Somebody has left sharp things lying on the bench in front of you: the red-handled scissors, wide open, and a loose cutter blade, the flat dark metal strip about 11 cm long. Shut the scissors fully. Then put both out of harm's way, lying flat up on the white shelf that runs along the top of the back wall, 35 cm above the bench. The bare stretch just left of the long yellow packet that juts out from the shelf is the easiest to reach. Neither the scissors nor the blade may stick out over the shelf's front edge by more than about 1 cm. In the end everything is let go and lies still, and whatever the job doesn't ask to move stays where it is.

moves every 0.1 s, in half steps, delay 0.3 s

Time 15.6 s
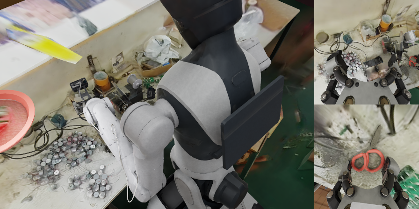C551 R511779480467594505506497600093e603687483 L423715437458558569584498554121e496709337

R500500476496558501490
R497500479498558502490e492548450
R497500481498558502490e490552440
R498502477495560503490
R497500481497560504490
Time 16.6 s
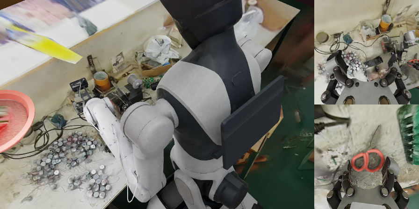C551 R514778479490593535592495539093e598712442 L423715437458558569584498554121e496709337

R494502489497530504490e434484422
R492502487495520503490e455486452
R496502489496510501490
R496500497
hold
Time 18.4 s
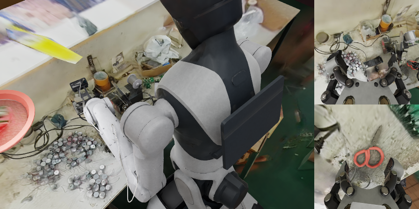C551 R513774474499595532600499507108e581712412 L423715437458558569584498554121e496709337

R490488464498438500492
R491488468500436498489
R491488470501436496493
R491488470501436496490e524504526
R488486474500436498493e518502527
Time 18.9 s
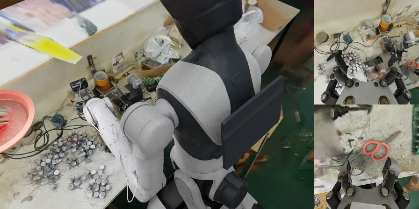C551 R510768466482595526581499559095e590712413 L423715437458558569584498554121e496709337

R487486469500438500489
R486486473502438500492
R484488465500436498489
R479488458501436496492
R464492433503436496488
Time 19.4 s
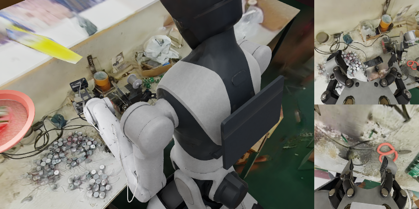C551 R506766456473596510533500594080e595714421 L423715437458558569584498554121e496709337

R453494415505436497491
R448494400503436496487
R449494406505434497491
R451500415509438495487
R445500404507446497491e405480533
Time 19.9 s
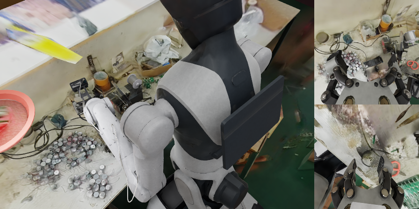C551 R498764437474596492475501597062e590714432 L423715437458558569584498554121e496709337

R439504393504464499488
R436510386502482500492
R447516392500490500491
R456516408500494500495e433480463
R468526436502496498500e448482481
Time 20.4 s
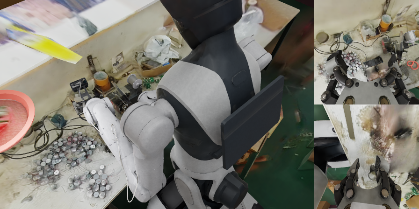C551 R484765412483597486436499577044e571710443 L423715437458558569584498554121e496709337

R477532458
R488528476
R495522483
R497512493
R501504496e495496507
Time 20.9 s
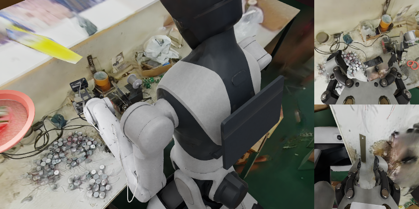C551 R476772394484598486433500574038e558707435 L423715437458558569584498554121e496709337

Re496498510
R497500504
R499500504
hold
hold
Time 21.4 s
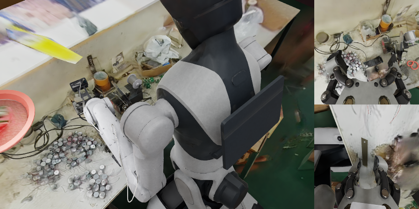C551 R475774392484598486433500574038e556706434 L423715437458558569584498554121e496709337

R503504496
R505506493500504502500
R506508491
R508510489
R506512489e495496507
R506508491e492494511
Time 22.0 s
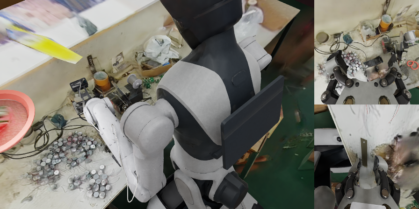C551 R475774391483598487434499575038e557706434 L423715437458558569584498554121e496709337

R502508502
R499512504
R500514502
R500512500
R500508498
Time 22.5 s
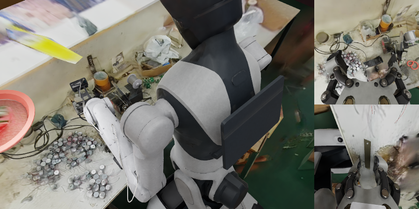C551 R476777390483598486434499576038e556706435 L423715437458558569584498554121e496709337

R500500500
R500500500
hold
hold
R500502500500500500463
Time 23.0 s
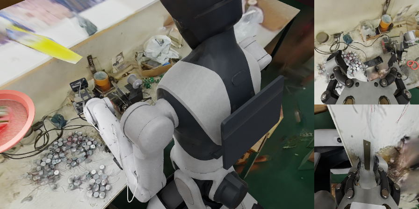C551 R476778390482597486435499576038e556706435 L423715437458558569584498554121e496709337

R500502500500500500463
R500502500500500500477
R500502500500500500485
R500502500500500500485
R500500500500500500485
R503474507502500502490
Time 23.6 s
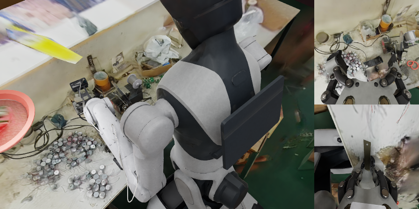C551 R476778390483597486434499576016e556706435 L423715437458558569584498554121e496709337

R506448513503500505490
R514418541507500509490
R523404567510500512490
R530410590512498514490
R534418599514498516490e534476615
R537424607514500514490e518444649
R536422615518498515490
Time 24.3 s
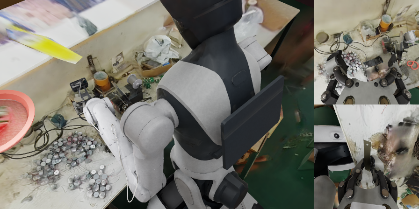C551 R480762400477597493434490575016e562706445 L423715437458558569584498554121e496709337

R526424622520498515490
R523428617518498515490e543432598
R506436623518498515490
R493442629518498515490
R487446630515500517490
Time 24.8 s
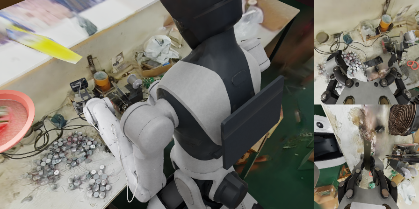C551 R489742426465594504436473572016e570695473 L423715437458558569584498554121e496709337

R487446630515502517490e549430557
R487446630516502515490e548428551
R486444632520500515490
R487446630518500515490
R489448630516502515490
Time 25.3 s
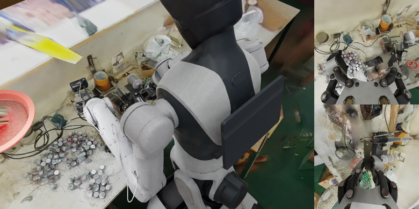C551 R486729457452586516439455565016e582680489 L423715437458558569584498554121e496709337

R486446632516502515490
R489446630518502515490
R489444630518502515490
R489446628516502515490
R481444627516502515490
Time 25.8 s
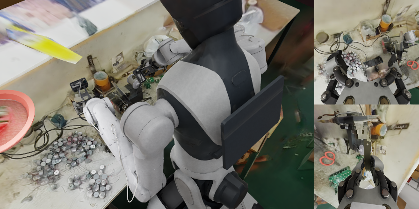C551 R482715488440576527446437556016e594668495 L423715437458558569584498554121e496709337

R476442624516502515490
R457436611514500514490e477498504
R441434602514500512490e455502505
R426434589512500514490
R425434587512500514490
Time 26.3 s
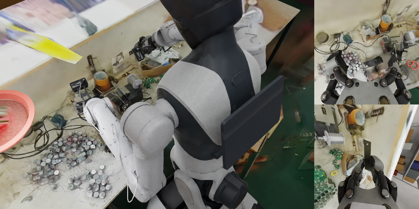C551 R476701520431562537455423545016e597662497 L423715437458558569584498554121e496709337

R423432589512500514490
R423434589512498512490
R422458578511498510490
R421478572507500507490
R430504555503500505490
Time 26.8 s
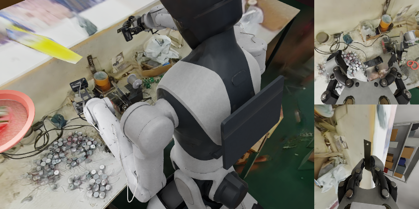C551 R459686545424549543464414535016e582660497 L423715437458558569584498554121e496709337

R438512544503500505490
R455522529
R467522517
R478518509
R485516506
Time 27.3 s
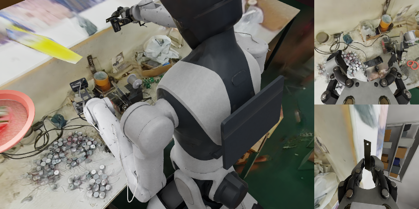C551 R443684562422542546469410530016e561655493 L423715437458558569584498554121e496709337

R488510502
R490506500
R492502497
R495500495
R497500495
